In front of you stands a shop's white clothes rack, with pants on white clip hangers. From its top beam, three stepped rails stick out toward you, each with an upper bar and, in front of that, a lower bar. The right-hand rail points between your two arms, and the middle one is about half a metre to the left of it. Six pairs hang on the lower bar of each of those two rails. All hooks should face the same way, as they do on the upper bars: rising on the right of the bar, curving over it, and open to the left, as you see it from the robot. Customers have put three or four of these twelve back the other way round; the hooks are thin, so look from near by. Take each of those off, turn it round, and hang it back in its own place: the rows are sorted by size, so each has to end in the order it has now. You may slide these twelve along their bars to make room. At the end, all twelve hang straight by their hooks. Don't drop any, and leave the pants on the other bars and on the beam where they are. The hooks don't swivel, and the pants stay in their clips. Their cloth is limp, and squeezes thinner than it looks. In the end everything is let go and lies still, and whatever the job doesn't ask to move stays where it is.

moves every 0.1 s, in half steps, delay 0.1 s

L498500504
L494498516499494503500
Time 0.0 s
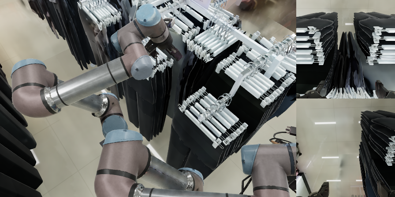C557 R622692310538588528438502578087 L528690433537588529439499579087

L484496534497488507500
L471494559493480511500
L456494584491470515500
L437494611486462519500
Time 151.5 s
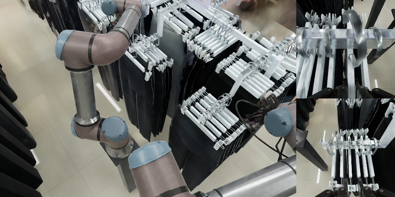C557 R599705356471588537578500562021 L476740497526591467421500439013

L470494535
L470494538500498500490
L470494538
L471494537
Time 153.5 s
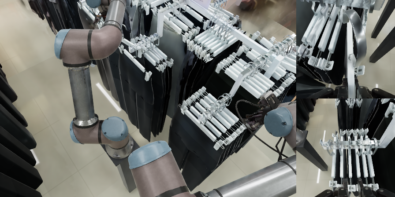C557 R599705356471588537578500562021 L454739515532591473435500424013

L460498523500484500490
L459498521499484498490
L457496522499484498490
L456496521499482498490
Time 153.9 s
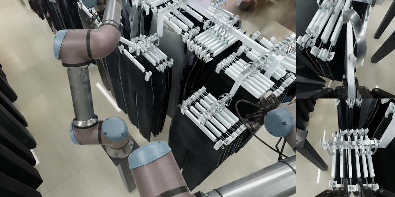C557 R599705356471588537578500562021 L449739518534591475440500420013

L456496521500482500490
L463496516500486500490
L445470521500478500490
L423446525500470500490
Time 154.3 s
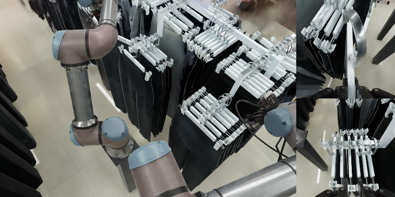C557 R599705356471588537578500562021 L444738520536591477446500416013

L400420521500458500490
L382402515500450500490
L393416506500452500490
L410436500500458500490
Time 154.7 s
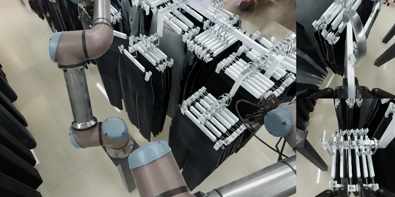C557 R599705356471588537578500562021 L433730523539591483460500409013

L429458496499464498490
L441472492500470500490
L449480490502470499490
L452486488502470499490
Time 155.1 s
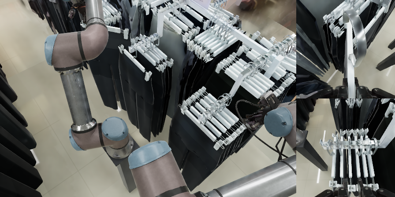C557 R599705356471588537578500562021 L423725523541591489475499403013

L454492484502468499490
L456494483502466499490
L467494485500474500490
L468496483500468500490
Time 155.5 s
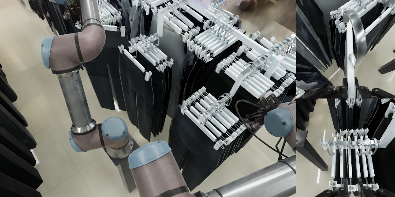C557 R599705356471588537578500562021 L418724521542590494487500401013

L468496480500464500490
L470496479500462500490
L471496476502452499490
L474496474502446499490
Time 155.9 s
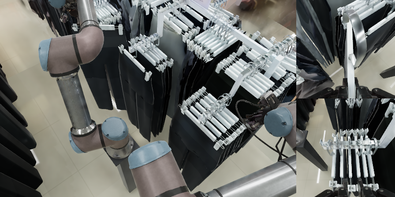C557 R599705356471588537578500562021 L414724519542591500501500400013

L479496471502440499490
L485496469502434499490
L496496467502432499490
L502496466502430499490
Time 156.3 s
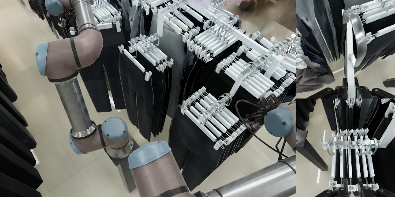C557 R599705356471588537578500562021 L411724516541590511525500403013

L511496462502432499490
L518496460500432500490
L516496469500448500490
L523496469500452500490
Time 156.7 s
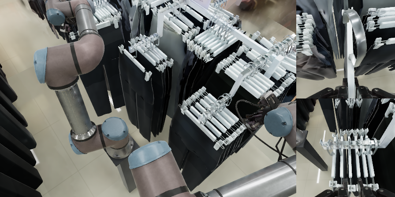C557 R599705356471588537578500562021 L411724512537590522551500414013

L526498470502454499490
L527498471502458499490
L528498470502456499490
L533498470502456499490
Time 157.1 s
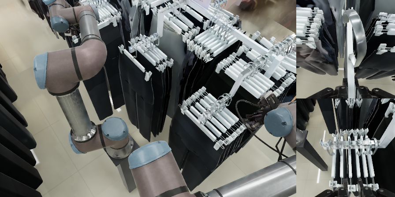C557 R599705356471588537578500562021 L414724508532590529567500426013

L535496469500456500490
L536496468500456500490
L536496468500458500490
L538498467502458499490
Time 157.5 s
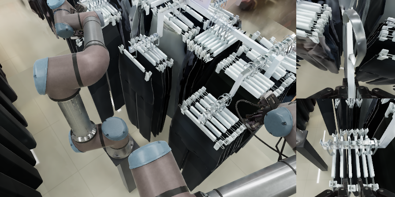C557 R599705356471588537578500562021 L418724504526590534580500439013

L534498471502464499490
L534498471502466499490
L534498471502468499490
L536498470500466500490
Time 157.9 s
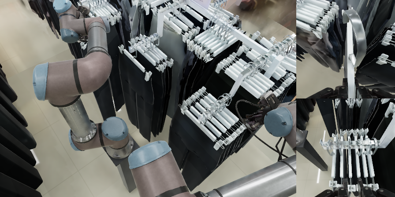C557 R599705356471588537578500562021 L422724501521590538588500453013

L536498470501468502490
L537498472501468502490
L538498471503468501490
L538496471502468499490
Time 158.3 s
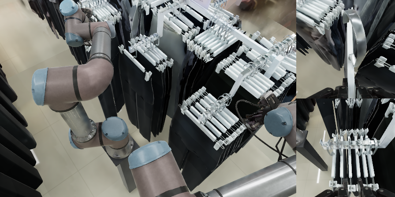C557 R599705356471588537578500562021 L426724497515590540594500465013

L540496470502468499490
L532496475502474499490
L532498475500474500490
L533498474500474500490
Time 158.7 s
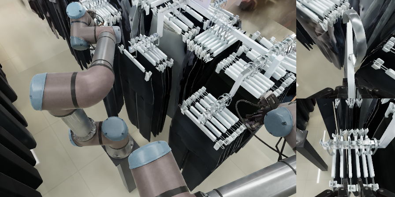C557 R599705356471588537578500562021 L430724494510590542597500478013

L535498473500472500490
L537498469502472499490
L535498473502474499490
L536498470503474501490
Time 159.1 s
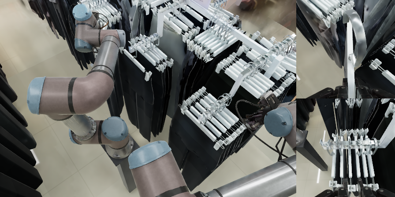C557 R599705356471588537578500562021 L434723491505590543599500489013

L537498472503474501490
L537498469501474502490
L537500469500472500490
L539500468500472500490
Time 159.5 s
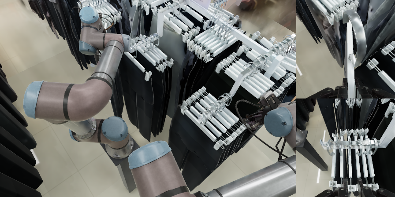C557 R599705356471588537578500562021 L438723488500590544600500500013

L539500468500472500490
L539500468500474500490
L538500467500474500490
L538500467500474500490
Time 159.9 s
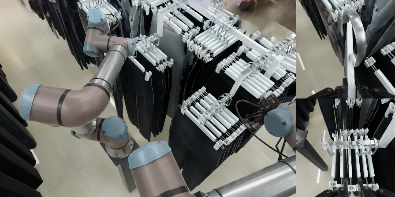C557 R599705356471588537578500562021 L443723484495590543599500511013

L538500467502474499490
L534500471502478499490
L533500470502480499490
L533500470500480500490
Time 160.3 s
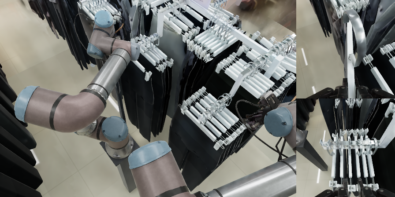C557 R599705356471588537578500562021 L447723480491590542598500522013

L535500469500480500490
L536500468500480500490
L536500468501478502490
L535500466501478502490
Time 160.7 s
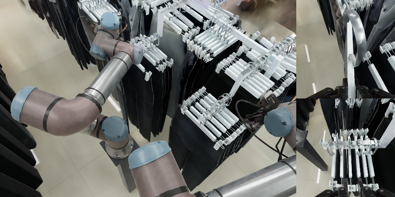C557 R599705356471588537578500562021 L451723477487590542595500530013

L530500472501482502490
L528500470500482500490
L530500469500484500490
L532500468500482500490
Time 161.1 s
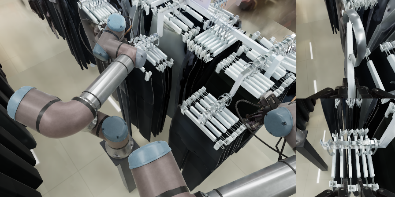C557 R599705356471588537578500562021 L455723473483590540593500538013

L535500466500482500490
L534500464502482499490
L536500463502482499490
L536500463502482499490
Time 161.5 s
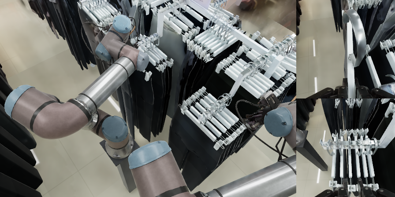C557 R599705356471588537578500562021 L459723469481590539590500544013

L532500468500484500490
L529500467500484500490
L529500467500486500490
L531498466501486502490
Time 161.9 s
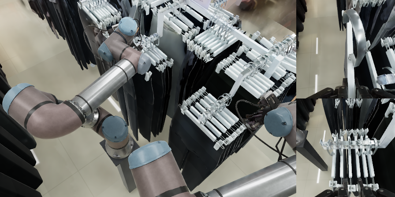C557 R599705356471588537578500562021 L463724465478590538586500551013

L532498465501486502490
L534498464501486502490
L534498464502486499490
L533498463502486499490
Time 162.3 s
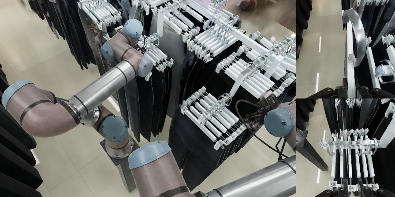C557 R599705356471588537578500562021 L466724461475590536583501556013

L532498465502486499490
L531500464502486499490
L531500464500488500490
L531500464500488500490
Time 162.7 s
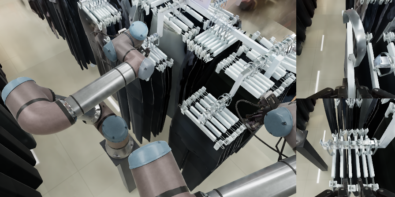C557 R599705356471588537578500562021 L470724457473590535580500560013

L531500464500488500490
L533500463500488500490
L533500463502488499490
L532500461502490499490
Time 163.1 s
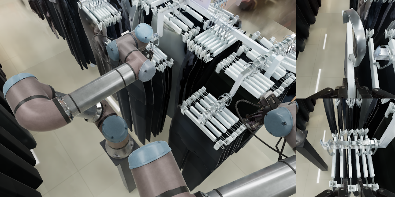C557 R599705356471588537578500562021 L474724452471590533576500564013

L532500461502490499490
L532500461500490500490
L532502461500490500490
L532502461500492500490
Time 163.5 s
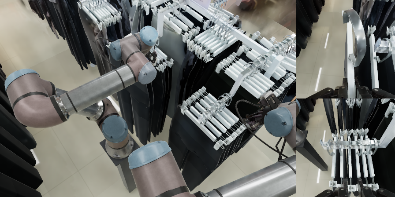C557 R599705356471588537578500562021 L478724448470590532574500568013

L532502461500492500490
L532502461500492500490
L532502461502492499490
L532502461502492499490
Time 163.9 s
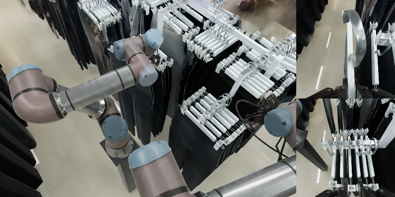C557 R599705356471588537578500562021 L482724443469590531571500570013

L530502462502492499490
L530502462500492500490
L530502462500494500490
L530502462
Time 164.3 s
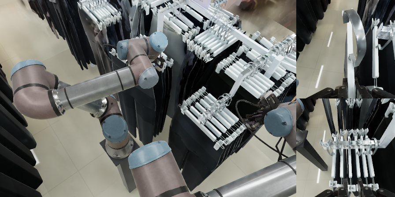C557 R599705356471588537578500562021 L485725439468590531569500573013

L530504462500494500490
L532504461
L531504459
L531504459500494500490
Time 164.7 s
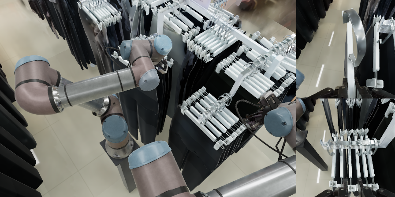C557 R599705356471588537578500562021 L489725434467590530567500574013

L530504462
L530504462
L530504462
L532504461
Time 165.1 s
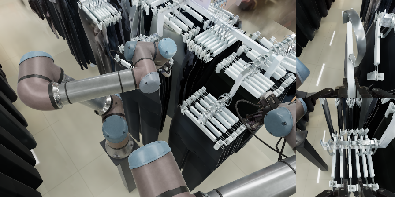C557 R599705356471588537578500562021 L492726430466590529566500576013

L532504461
L532504461500498500490
L532504461
L532504461
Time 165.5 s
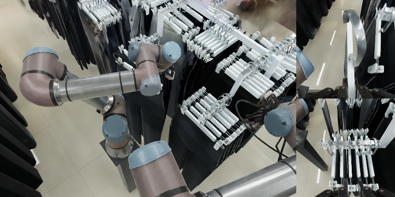C557 R599705356471588537578500562021 L496726425466590529565500576013

L532504461
L532504461
L532504461
L532504461
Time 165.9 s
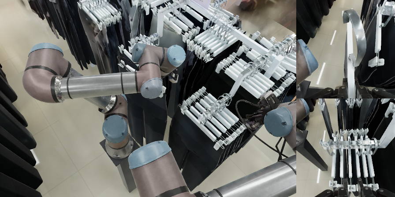C557 R599705356471588537578500562021 L500727421466590529565500576013

L532504461
L532504461500502500490
L532504461
L532504461
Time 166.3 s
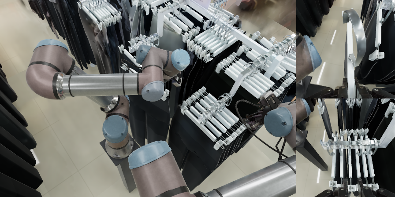C557 R599705356471588537578500562021 L504727416466590529565500576013

L532504461500504500490
L532504461500506500490
L533504463500508500490
L533504463500508500490
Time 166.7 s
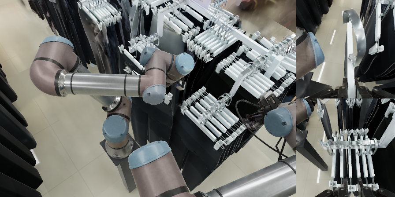C557 R599705356471588537578500562021 L507728412466589529566500575013

L533504463500508500490
L535504461500508500490
L535504461500508500490
L535504461500510500490
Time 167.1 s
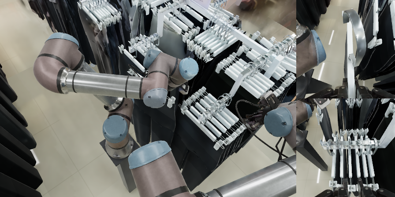C557 R599705356471588537578500562021 L511728407467589530568500573013

L532502465499508498490
L534502467499512498490
L535502466499514498490
L538502467500516500490
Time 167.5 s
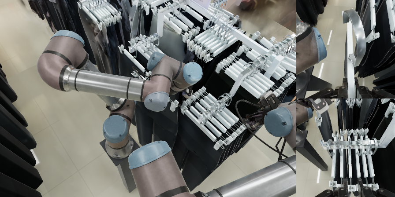C557 R599705356471588537578500562021 L515729403468589532571500570013

L538502467502518499490
L540502465500520500490
L538502467502520499490
L539502468500520500490
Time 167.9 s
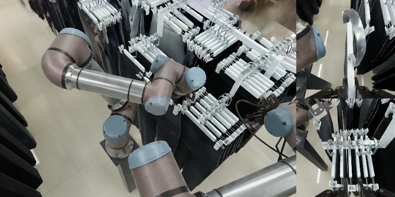C557 R599705356471588537578500562021 L520729399471589534576500565013

L531502474500516500490
L530502476500516500490
L528502480500518500490
L529502482499518498490
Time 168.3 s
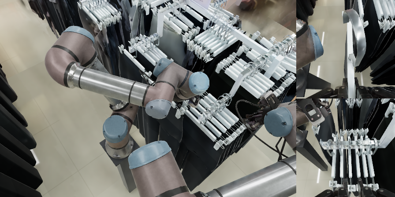C557 R599705356471588537578500562021 L524729396473589536580500559013

L529500482499518498490
L527500483499518498490
L525500484500518500490
L524500485500516500490
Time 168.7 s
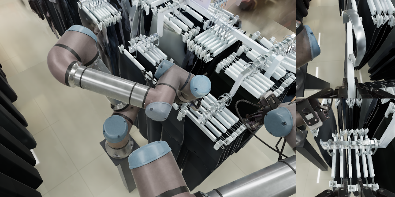C557 R599705356471588537578500562021 L527729394476590538585500553013

L520500487500514500490
L517500489502512499490
L515500490502510499490
L514500491502510499490
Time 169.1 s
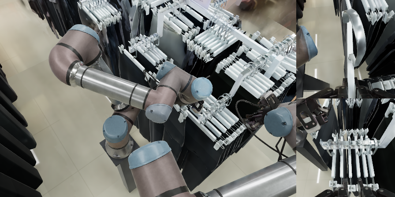C557 R599705356471588537578500562021 L529729392478589539588500548013

L514500491500510500490
L513500494500510500490
L513500494500510500490
L511500495499510498490
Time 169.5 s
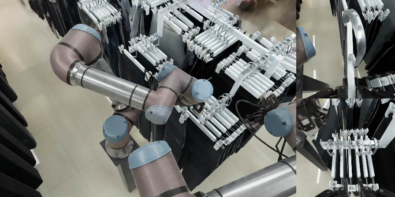C557 R599705356471588537578500562021 L531729391480589540589500545013

L510500494499508498490
L510500494499508498490
L508500495500508500490
L508502495500508500490
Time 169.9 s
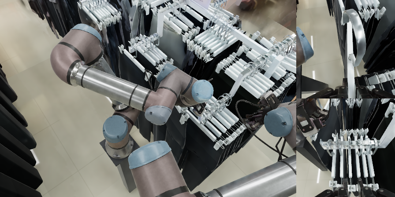C557 R599705356471588537578500562021 L532729391482590541591500542013

L507502496500508500490
L507502496500506500490
L507502496500506500490
L507502496500506500490
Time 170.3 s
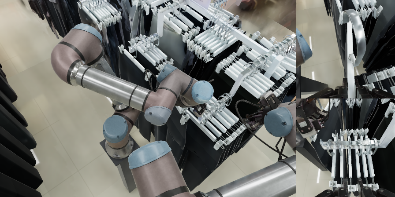C557 R599705356471588537578500562021 L533729390483590541592500539013

L510502496500506500490
L510502496500508500490
L508502497500506500490
L505500497
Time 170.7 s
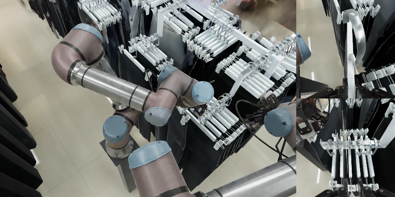C557 R599705356471588537578500562021 L534729390484590541593500537013

hold
hold
hold
hold
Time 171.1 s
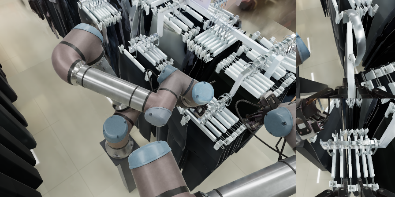C557 R599705356471588537578500562021 L534729390484590542594500535013

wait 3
L496500512
L491500523
L486500535
L483500541
L481500545
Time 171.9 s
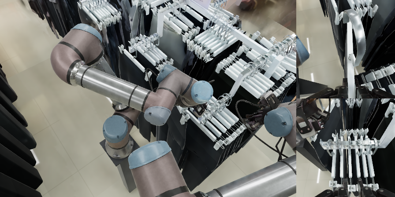C557 R599705356471588537578500562021 L534729391484590542594500535013

L479500546
L481500548502498499490
L481500545
L481502545503496501490
